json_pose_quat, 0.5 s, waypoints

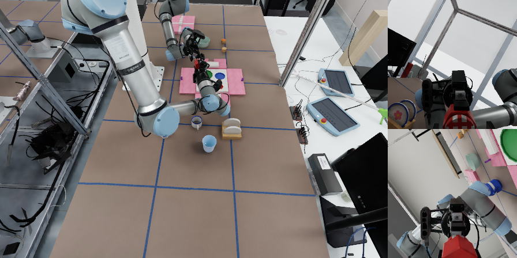R 383 -177 280, -25 97 0, -49 -12 -87, 41. L 375 -151 280, 24 -97 0, -84 -21 51, 63. Camera 401 -1120 1004, -2 56 -83, 100 4 0
{"right": {"position": [0.383, -0.177, 0.280], "rotation": [0.655, -0.700, 0.097, 0.267], "gripper": 0.041}, "left": {"position": [0.375, -0.151, 0.280], "rotation": [0.567, 0.651, -0.273, 0.424], "gripper": 0.063}}

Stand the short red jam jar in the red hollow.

{"right": {"position": [0.382, -0.177, 0.279], "rotation": [0.657, -0.698, 0.096, 0.267], "gripper": 0.001}, "left": {"position": [0.380, -0.163, 0.281], "rotation": [0.563, 0.653, -0.273, 0.427], "gripper": 0.059}}
